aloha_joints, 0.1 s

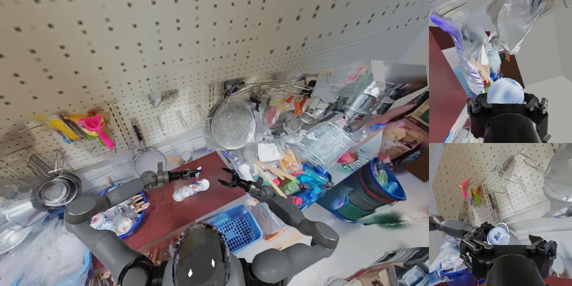R joints -15 29 -45 93 91 17 -46, 513 -84 293, 34 91 23, 92 -28 -27, 102. L joints 146 33 -82 -92 -144 27 38, 529 34 281, 23 -97 -13, -29 -19 94, 82. Camera -86 -19 1245, 66 -3 -75, -3 -100 2
[2.545, 0.582, -1.435, -1.602, -2.517, 0.473, 0.669, 0.81, -0.260, 0.501, -0.788, 1.628, 1.594, 0.293, -0.808, 1.00]

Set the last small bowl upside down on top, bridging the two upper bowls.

[2.439, 0.589, -1.399, -1.578, -2.365, 0.537, 0.542, 0.63, -0.145, 0.330, -0.792, 1.696, 1.454, 0.089, -0.793, 1.00]
